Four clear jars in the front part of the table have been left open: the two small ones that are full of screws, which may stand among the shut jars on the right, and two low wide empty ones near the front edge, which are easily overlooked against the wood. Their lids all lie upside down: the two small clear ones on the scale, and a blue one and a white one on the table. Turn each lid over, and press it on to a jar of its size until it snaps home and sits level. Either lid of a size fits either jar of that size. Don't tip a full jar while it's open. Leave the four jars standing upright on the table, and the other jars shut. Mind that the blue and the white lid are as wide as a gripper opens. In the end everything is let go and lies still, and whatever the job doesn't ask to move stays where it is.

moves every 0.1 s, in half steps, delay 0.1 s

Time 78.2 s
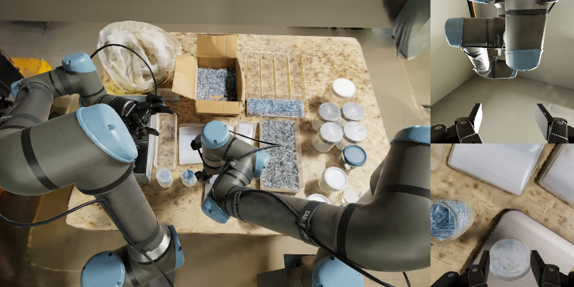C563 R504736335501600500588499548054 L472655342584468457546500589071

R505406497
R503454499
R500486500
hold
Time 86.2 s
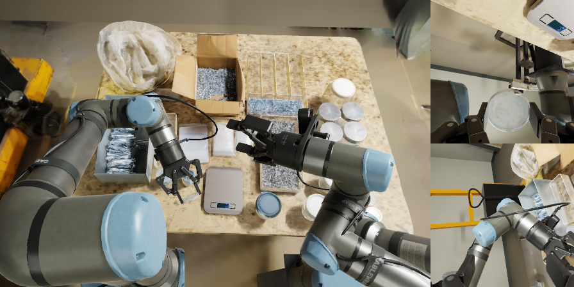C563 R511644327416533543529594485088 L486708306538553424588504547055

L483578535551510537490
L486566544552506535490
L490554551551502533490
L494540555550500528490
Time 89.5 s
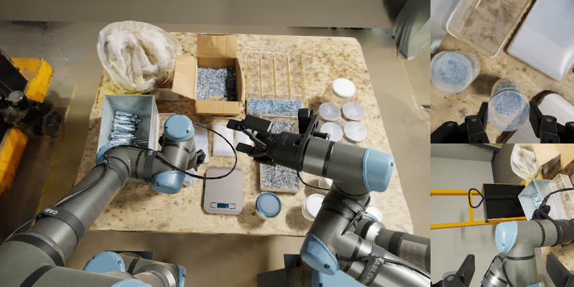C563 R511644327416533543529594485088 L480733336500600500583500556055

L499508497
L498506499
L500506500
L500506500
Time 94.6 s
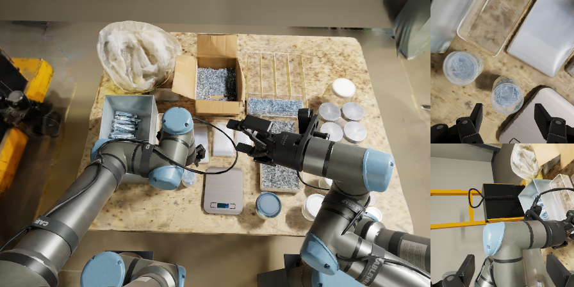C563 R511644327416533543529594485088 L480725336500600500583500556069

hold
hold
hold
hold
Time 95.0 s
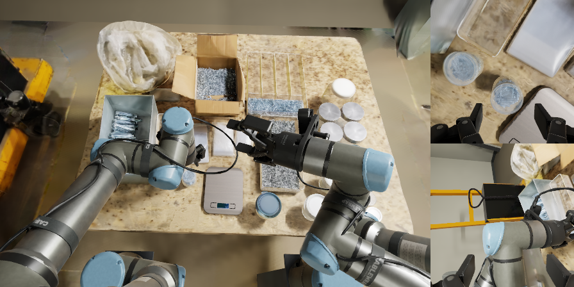C563 R511644327416533543529594485088 L480724336500600500583500556069

hold
hold
hold
hold
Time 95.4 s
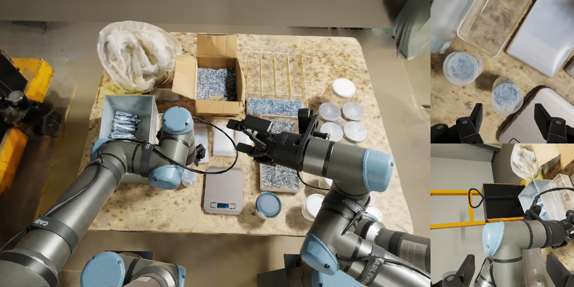C563 R511644327416533543529594485088 L480724336500600500583500556069

hold
hold
hold
hold
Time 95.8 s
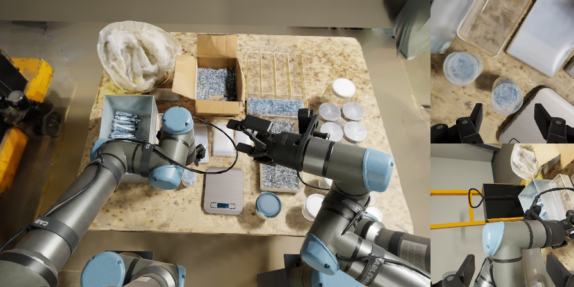C563 R511644327416533543529594485088 L480724336500600500583500556069

done
